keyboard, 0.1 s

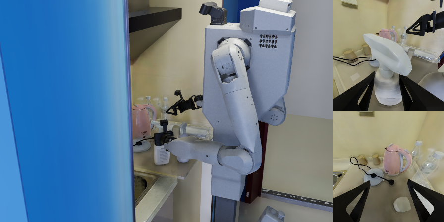R 25 748 2076, -85 38 37, 41 1 91, 89. L -34 811 1816, -29 20 94, 96 0 29, 55. Camera 984, 0 34 94, 100 0 0

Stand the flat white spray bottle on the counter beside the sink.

L> r7 x40
